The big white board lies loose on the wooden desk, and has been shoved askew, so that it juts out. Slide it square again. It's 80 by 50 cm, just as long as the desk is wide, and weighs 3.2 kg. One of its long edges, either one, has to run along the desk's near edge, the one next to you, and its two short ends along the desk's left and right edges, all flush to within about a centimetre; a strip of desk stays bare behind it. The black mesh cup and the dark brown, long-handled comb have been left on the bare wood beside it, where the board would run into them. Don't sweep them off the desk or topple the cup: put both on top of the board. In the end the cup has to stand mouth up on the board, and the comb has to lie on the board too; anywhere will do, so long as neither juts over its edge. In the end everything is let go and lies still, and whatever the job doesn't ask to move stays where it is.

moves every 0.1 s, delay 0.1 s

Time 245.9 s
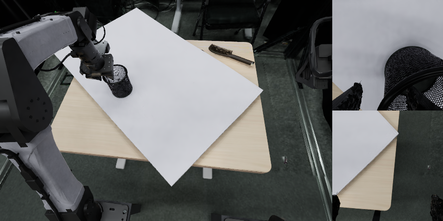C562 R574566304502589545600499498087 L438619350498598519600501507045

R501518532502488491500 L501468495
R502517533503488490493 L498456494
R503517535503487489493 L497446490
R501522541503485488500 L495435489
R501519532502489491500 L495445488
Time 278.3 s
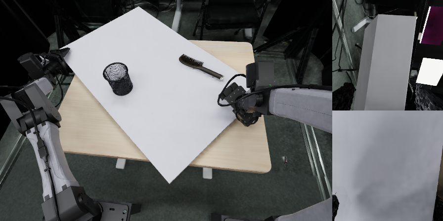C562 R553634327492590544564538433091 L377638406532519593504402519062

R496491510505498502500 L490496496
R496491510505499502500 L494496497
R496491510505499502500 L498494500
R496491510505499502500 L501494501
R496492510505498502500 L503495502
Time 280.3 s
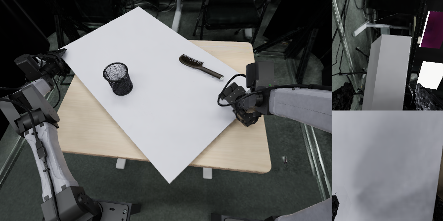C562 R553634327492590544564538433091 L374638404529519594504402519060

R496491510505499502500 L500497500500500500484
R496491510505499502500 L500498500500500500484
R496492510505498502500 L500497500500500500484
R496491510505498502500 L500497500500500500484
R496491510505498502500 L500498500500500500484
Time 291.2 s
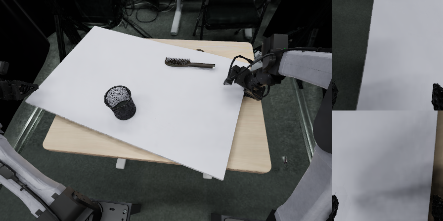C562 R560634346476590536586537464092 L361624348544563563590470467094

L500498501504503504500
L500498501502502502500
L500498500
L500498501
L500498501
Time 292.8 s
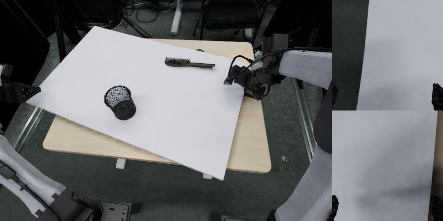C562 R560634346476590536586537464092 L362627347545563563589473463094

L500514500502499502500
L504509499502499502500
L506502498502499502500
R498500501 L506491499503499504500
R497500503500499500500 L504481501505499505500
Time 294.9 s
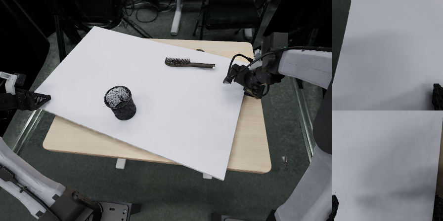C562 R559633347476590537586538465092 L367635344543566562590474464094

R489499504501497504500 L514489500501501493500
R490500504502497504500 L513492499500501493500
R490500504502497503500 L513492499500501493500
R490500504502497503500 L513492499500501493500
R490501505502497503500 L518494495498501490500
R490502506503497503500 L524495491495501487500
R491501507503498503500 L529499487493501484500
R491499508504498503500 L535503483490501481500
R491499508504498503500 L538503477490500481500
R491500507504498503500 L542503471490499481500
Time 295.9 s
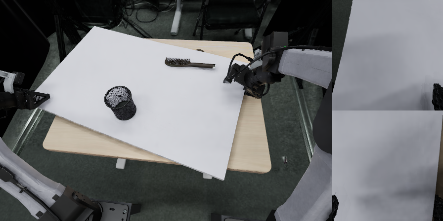C562 R559633347476590537586537465092 L367634344543565562590474464094

R493500507503496504500 L544504468491498481500
R492500506502494505500 L544504469492498481500
R491501505502492507500 L545505472493498482500
R490502503501491508500 L545506473493498482500
R488503501500491508500 L544506474494498482500
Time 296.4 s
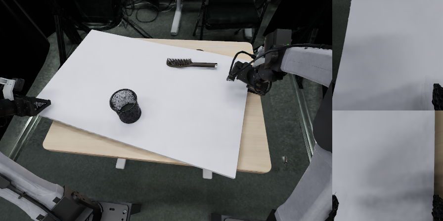C562 R563632350480590539587535466092 L371633335542566562591472469094

R487504499499490509500 L543506474494498482500
R487505497498490509500 L543506474494498482500
R486506496497490510500 L543507473494498481500
R486507494496490510500 L544507472494498481500
R485508493496490511500 L544507472494498481500
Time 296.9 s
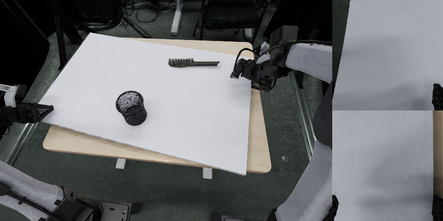C562 R567631353480589540589534470092 L376633328539566564592472472094

R484509492496489511500 L544508471494497481500
R484509490495489511500 L545508472494497481500
R483510489495489511500 L545508472494497481500
R483511488494490511500 L544508472494498481500
R499521483491493505500 L541509473495497482500
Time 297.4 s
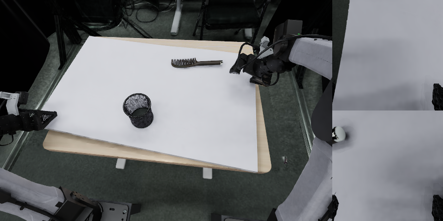C562 R563627357469585542589542481092 L383632321539565565592469476094

R515528479488497501500 L533511474495497485500
R519530478488499499500 L527511476495497487500
R522528478488500498500 L522512479494497488500
R524527478488501497500 L519512480494497490500
R526526479489502497500 L517512480494496490500
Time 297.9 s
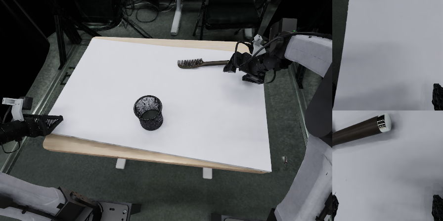C562 R559627358461583539588547489092 L390631316542562566590464477094

R527527479489503497500 L517512479494496490500
R527528478488503497500 L515513480494496491500
R529528479488502496500 L513513483494497491500
R530528480488501496500 L511513485493497491500
R529528479488502497500 L510513486493497492500
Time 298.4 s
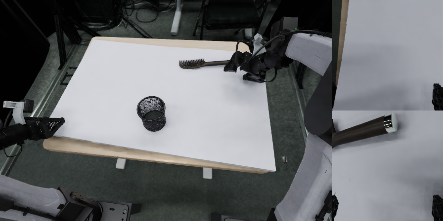C562 R559627358460583538588547491092 L393631314542561567590463478094

R527528478488503497500 L510513486493497492500
R525528476488503497500 L510513486493497492500
R524527477489503497500 L510514486493498491500
R524527477489504497500 L510513486493498492500
R524527478489504497500 L510513486493498492500
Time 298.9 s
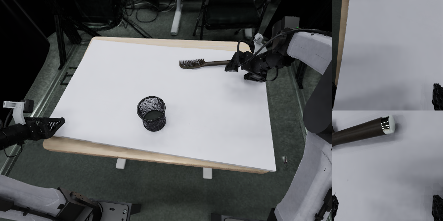C562 R561627358459584537588546492092 L393631314542561567590463478094

R522525479489504497500 L510513486493498492500
R515522482491503497500 L510513486493498492500
R507517485493501497500 L510513486493498492500
R506517486493501497500 L510513486493498492500
R505517486493501497500 L510513486493498492500
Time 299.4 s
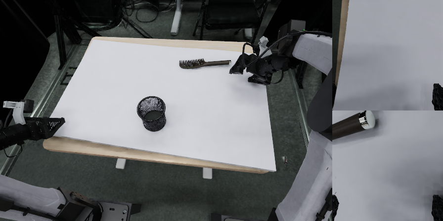C562 R565629357459584536588547490092 L393631314542561567590463478094

R511504493495502495500 L508512489495497496500
R516492500498502494500 L507511492498495501500
R519485504499503493500 L505510494499495503500
R530485510501503490500 L503508498500495506500
R536489513502503488500 L499507503501495507500
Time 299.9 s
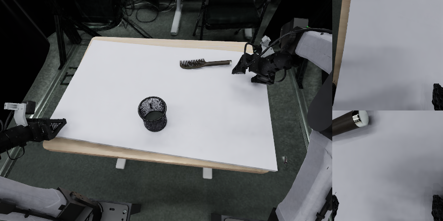C562 R568627356463586534589543488092 L394631313538562569592467480094

R538495511501503488500 L497506505502496509500
R532500507500503490500 L496505505502497508500
R527500505499502491500 L495505505502498505500
R522498506500502491500 L494506505502499504500
R520495507501501491500 L494506504502499503500
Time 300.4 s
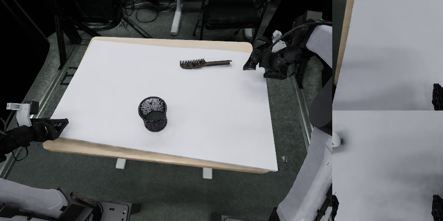C562 R579627360473590535593534485092 L394631313531564571595473483094

R518495506501502492500 L494506504502499503500
R518495506501502493500 L494507504502499503500
R517495506501502494500 L493507504502499503500
R517496506501502494500 L493507504502500503500
R516495506501502494500 L493508504502500503500
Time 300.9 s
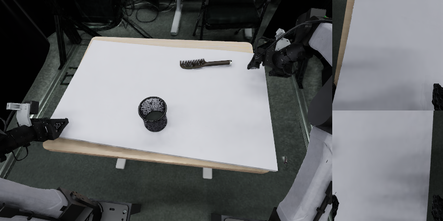C562 R584627361478591535594529484092 L394631313531563571595473483094

R513495505501501495500 L493508504502500503500
R510495505502501495500 L494508503501500503500
R508495504502501496500 L494509502
R507495504502501497500 L494509502
R506495504501501497500 L494509501
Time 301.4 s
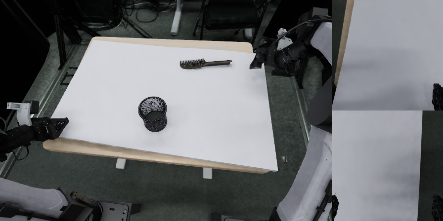C562 R586627361480592535595527484092 L395631314531562572595473482094

R506495504502501497500 L494508500
R506495504502501497500 L494505499
R504496503 L494502499
R503496503 L494501499
R502496503 L494501499
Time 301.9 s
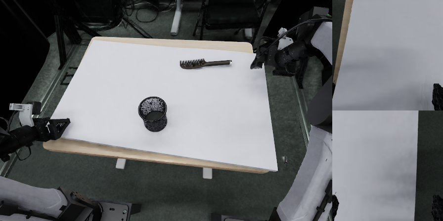C562 R587627361482592535595525483092 L395633315531562572595473482094

R501496503 L495501499
R501496503 L495501499
R501496503 L496501499
R501496502 L497501499
R500496501 L498500500
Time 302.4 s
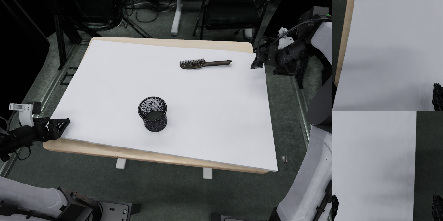C562 R587627362483592535596524483092 L394634315530563572595474482094

R500497501
R499497500
R499497500
R499497500
R499498500
R500498499
R500498499
R500498499
R500498500
R500498500
R500498500
R500498500
R499498500
R501508500
R502517500
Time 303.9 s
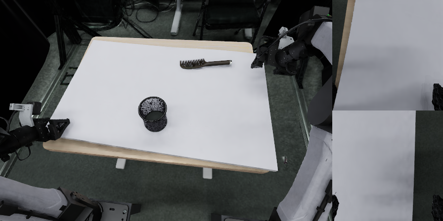C562 R587627362483592536596524483092 L394634314530563571595475483094

R501524500
R500525502
R498523504
R496521505
R492518504
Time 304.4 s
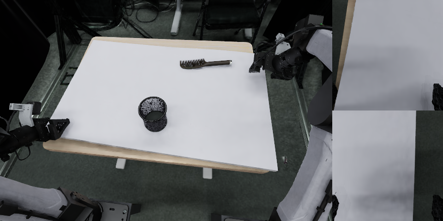C562 R587632362483592536596524483092 L394634314530563571595475483094

R487515504
R485512504 L501500498
R483509504 L503501497500499500500
R480507504499499502500 L507502496500499498500
R479507503499498503500 L510502495500500497500
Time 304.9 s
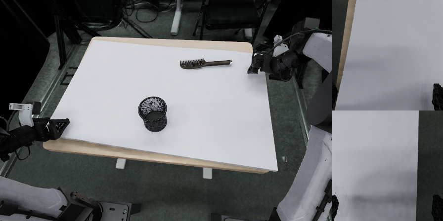C562 R586634362484591537596524483092 L394634315530563572595475482094

R480507502499498504500 L513503494499500495500
R481507502499498504500 L516503493498500494500
R480506502499498505500 L518503493498501493500
R478506502499497506500 L519503492498501492500
R479506502499497506500 L518503492498500492500
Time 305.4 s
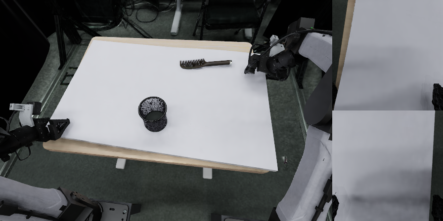C562 R584634363483591537596524485092 L394634314530563572595475482094

R480506502499498506500 L517503492498500493500
R482506501499498505500 L517503492498500493500
R483506501499498505500 L516502492498500493500
R483506501499498505500 L515501493499500493500
R483506501499498505500 L515502493499500493500
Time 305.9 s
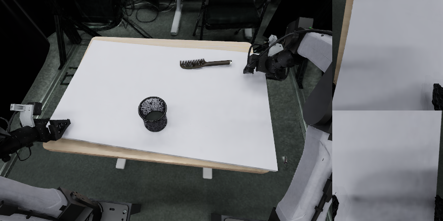C562 R583634363482591537596524485092 L394634314530563571595475482094

R483506501499498505500 L514501494499500494500
R484506501499498505500 L514501494499500494500
R484506501499498505500 L513500494498500493500
R485506501499498504500 L513500494498500493500
R485506501499497504500 L513500494498500493500
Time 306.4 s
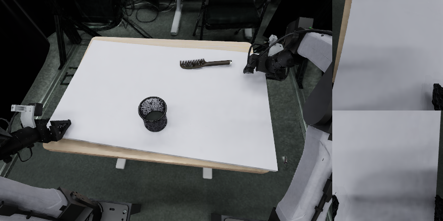C562 R583634363483591537596525484092 L395635314529563572595476482094

R475507498498495507500 L517500492497500491500
R465508496497494510500 L520500490496501489500
R458509492495492512500 L523501489495501488500
R451510489493491514500 L525502487494501487500
R450510488493491515500 L525502487494500486500
R447511486492490515500 L524503484493500486500
R444512482491490516500 L523503480493499486500
R442512482490489516500 L523503477493499486500
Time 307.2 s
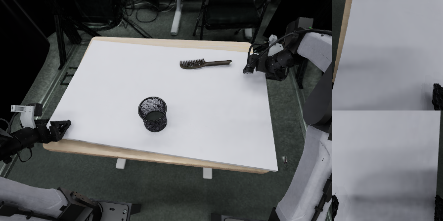C562 R583634363482591537596525484092 L395635313529563572595476483094

R441512481490489516500 L523504476493499486500
R442512481491489516500 L524504479493500486500
R442512481491489515500 L523504480494500487500
R443512480490489515500 L523504480494500487500
R442512480490489515500 L523504480494500487500
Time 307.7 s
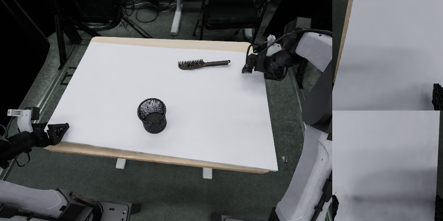C562 R581634363482591537596525485092 L394634310528563572596475485094

R441512479490489515500 L523504479494500487500
R441512479490488515500 L523504480494499487500
R442512479490489515500 L523504482494500487500
R443512479490489515500 L524504485494500487500
R444511479491489515500 L524504487494500487500
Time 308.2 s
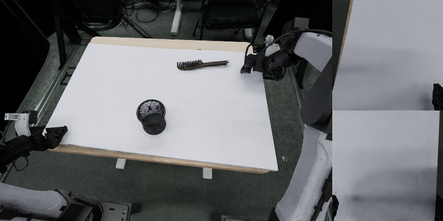C562 R580635363481591536596525486092 L393634307527563573596475486094

R444511479491489515500 L524504487494500487500
R444511479491489515500 L524504487494500487500
R444511479490489515500 L524504487494500487500
R444511479490489515500 L523504488494500487500
R444511479490489515500 L523504488494500487500
R443511478490489515500 L522504485494500487500
R441511477490488515500 L521504482494500487500
R441511477490488515500 L522504483494500487500
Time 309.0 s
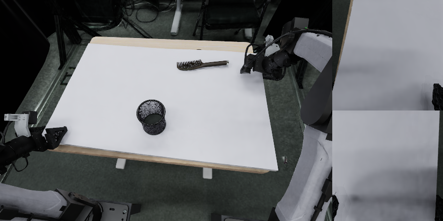C562 R580635363481591536596525486092 L393634306527563573596475486094

R440511476490488515500 L522504482494500487500
R439510476490488515500 L521504481494499487500
R438510475490488515500 L521504481494499487500
R438510475490488515500 L520504481494499487500
R437509474490488516500 L520504482494499488500
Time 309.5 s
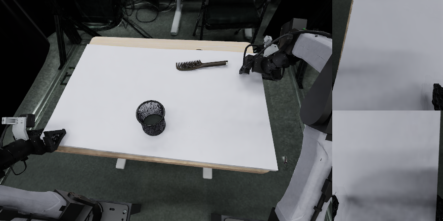C562 R579635363481591537596525488092 L393634304527562573596474487094

R438509475490489516500 L521504484494500488500
R439508475489489516500 L521504486494500488500
R440508475489489516500 L522504488494500488500
R440508475489489516500 L522504488493500488500
R440508475489489516500 L522504488493500488500
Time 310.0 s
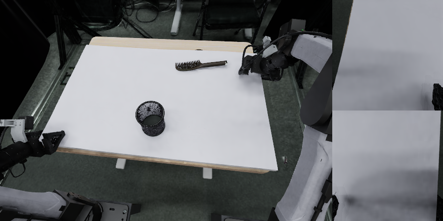C562 R578635363482591537596524488092 L392634302527562574596474487094

R440508475489489516500 L522504489494500488500
R440508475489489516500 L522504488493500488500
R440508475489489516500 L522504488493500488500
R440510471487489516500 L523504487493500487500
R440511468486489516500 L524504486493500487500
R439512466485489517500 L525504485493500486500
R439513463484489517500 L526504484493500485500
R439513463484490517500 L526504485493500485500
R439513461483490517500 L527504485493500485500
R439513461482490517500 L527504485493500485500
R439513461482490517500 L527504485493500485500
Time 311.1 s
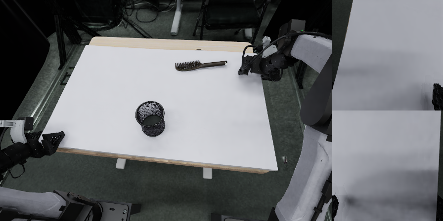C562 R578636363482591537596524489092 L392634302527562574596474487094

R439513461482490517500 L527504486493500485500
R439513461482490517500 L527504486493499484500
R439513461482490517500 L527504486493499484500
R439513461482490517500 L527504486493499484500
R439513461482490517500 L527504486493499484500
R439513461482490517500 L527504486493499484500
R439513461482490517500 L527504486493499484500
R439513461482490517500 L527504486493500485500
R439513461482490517500 L527504487493500485500
R439513461482490517500 L527504487493500485500
R439513461482490517500 L527504487492499485500
R500500500500500500500 L500500500500500500500
hold
R497501499
R496501498
R497498498 L500498500
R499495498497499501500 L501496500499499500500
R506493497497499501500 L495494501
R513491497497499501500 L488493502499498501500
R516489497497499501500 L484487502
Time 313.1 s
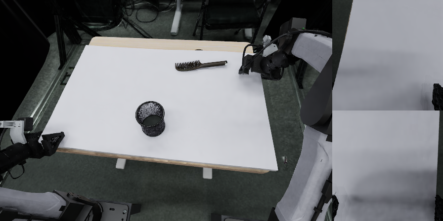C562 R578634363482591537596524488092 L392634301526562574596475487094

R519488496 L481481503
R521478494497499499500 L480467503
R521472491496500498500 L479455503
R522461489495501498500 L482441502500499503500
R523452488495501497500 L486434501500499503500
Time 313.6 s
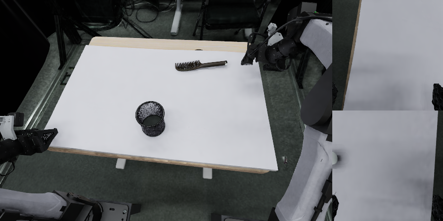C562 R577622365478590538596527491092 L390626302527563573595473488094

R521451477494501497500 L491435500
R518459464492501498500 L495439498
R517484462489502498500 L497459498
R519487470493502497500 L497476498
R520483481498502496500 L497489498
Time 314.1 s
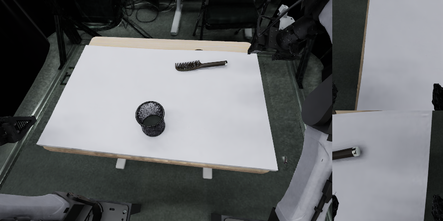C562 R577608362476591535595528491092 L388605303526563573596474488094

R521483485500502495500 L494491500
R522486487500502495500 L491491501501499503500
R522488488499502495500 L490490502501499504500
R520490490500502496500 L490491502501499504500
R514494494499501496500 L492493501501499503500
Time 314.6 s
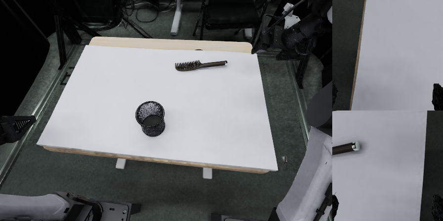C562 R580605359477591534595528490092 L388604302527563573595472488094

R508496497500500496500 L495497500
R502499499500500497500 L497499499
R501498501
R499499501
R499501502
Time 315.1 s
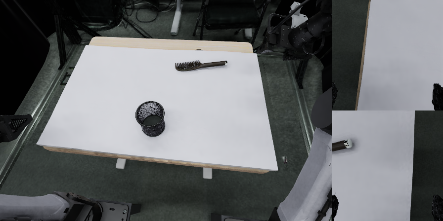C562 R583603357480592534596525489092 L386603303526563573596474488094

R499503502
R499503502
R499503502
R500503502
R500503501
R500503501
R500502501
R500501502
R500500503
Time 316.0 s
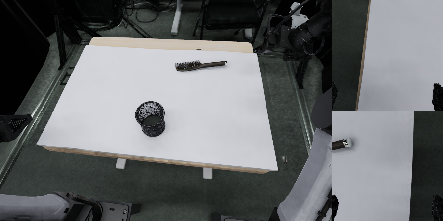C562 R583604357480592534596525488092 L386603303526563573596474488094

R500500502
hold
hold
hold
hold
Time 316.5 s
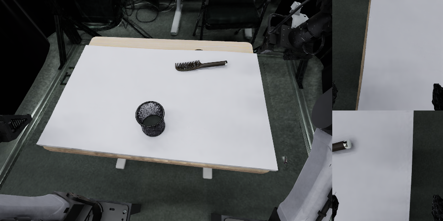C562 R583604358481592535596525489092 L386603303526563573596474488094

hold
hold
hold
hold
hold
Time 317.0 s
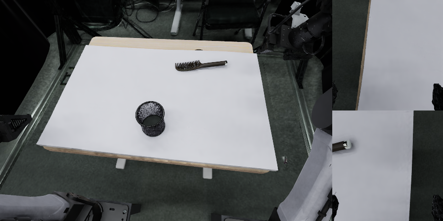C562 R583604358481592535596525489092 L386603303526563573596474488094

hold
hold
hold
hold
hold
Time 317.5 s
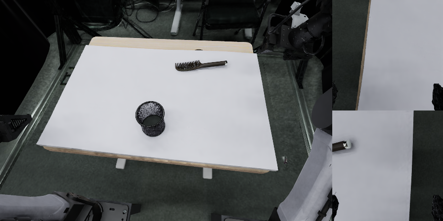C562 R583604358481592534596525489092 L386603303526563573596474488094

done
